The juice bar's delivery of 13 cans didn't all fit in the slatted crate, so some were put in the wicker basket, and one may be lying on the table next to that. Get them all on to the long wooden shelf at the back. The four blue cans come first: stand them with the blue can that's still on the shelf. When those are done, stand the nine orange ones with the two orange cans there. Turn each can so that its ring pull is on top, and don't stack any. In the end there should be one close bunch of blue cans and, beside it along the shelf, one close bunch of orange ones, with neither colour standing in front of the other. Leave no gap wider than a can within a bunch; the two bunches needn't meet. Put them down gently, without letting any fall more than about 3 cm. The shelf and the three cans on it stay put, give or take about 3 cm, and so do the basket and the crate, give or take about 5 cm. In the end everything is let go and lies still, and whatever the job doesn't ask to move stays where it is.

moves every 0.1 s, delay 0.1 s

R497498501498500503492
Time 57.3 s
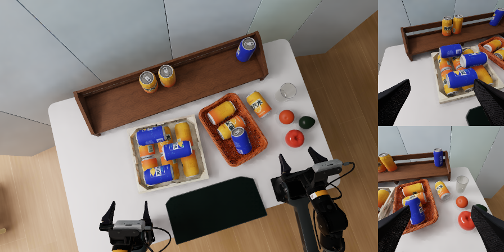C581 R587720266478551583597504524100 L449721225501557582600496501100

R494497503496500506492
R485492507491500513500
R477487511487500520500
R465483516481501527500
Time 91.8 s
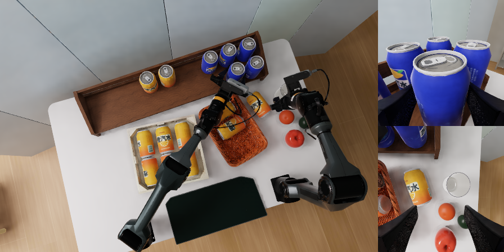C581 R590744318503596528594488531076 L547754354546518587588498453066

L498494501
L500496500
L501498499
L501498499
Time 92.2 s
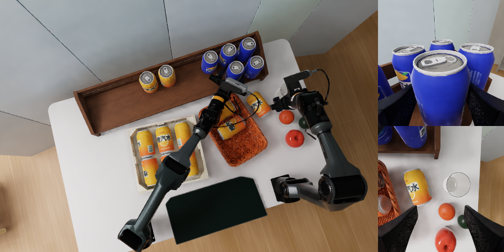C581 R590744318503596528594488531076 L546753354546516587589498454066

L501498499
L501498500
L501497500
L501497500
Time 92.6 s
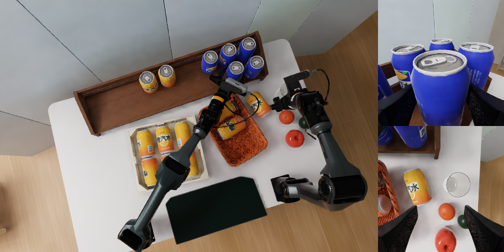C581 R590744318503596528594488531076 L547753354546516587589498454066

L501497500
L501498500
L501498500
L501498500
L501498500
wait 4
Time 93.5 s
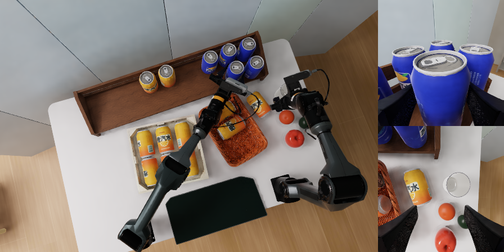C581 R590744318503596528594488531076 L547753354546516587588498453066

hold
L500503500
L500505501
L500505501500500500514
L500506500500499500512
L500509500499500500509
L500519498497500502500
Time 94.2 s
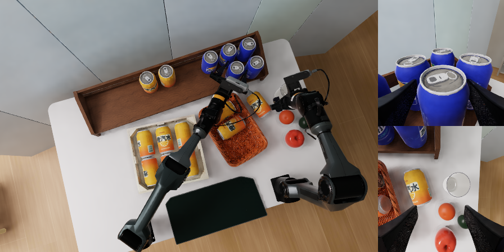C581 R590744318503596528594488531076 L547745356546509589589498454076

L500533495493501503500
L499540493492501504500
L496533487492501504500
L494521482494501503500
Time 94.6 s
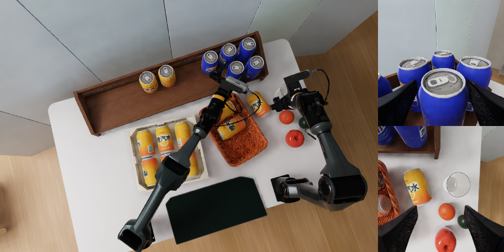C581 R590744318503596528594488531076 L546748354545513588589498455076

R495505501498498499495 L491514476493501503500
R490510503497495498495 L489511472492502503500
R477522506493489496500 L486526467483503504500
R465531508490484494500 L483541465475504505500
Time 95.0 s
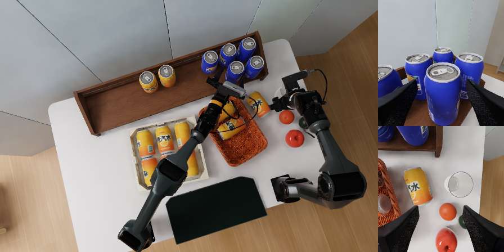C581 R587748319503597524593489534072 L542745346546518587589496454076

R459537507488481492500 L476549464467503505500
R458539505488480492500 L469552465462502504500
R468530502491484493500 L455544465458498502500
R478520501494488494500 L445535464455495501500
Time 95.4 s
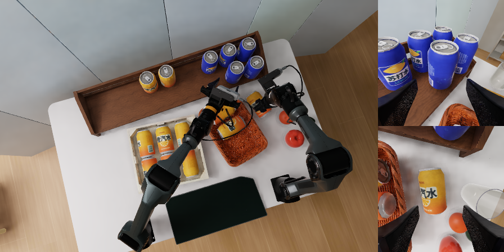C581 R574762320506599511583489554072 L534752336547545575588482456076

R489508501498493496500 L438529459455492501500
R495502502500496498500 L433528454454490502500
R498499502500497499500 L431533447456489506500
R499498502 L430537442456489508500
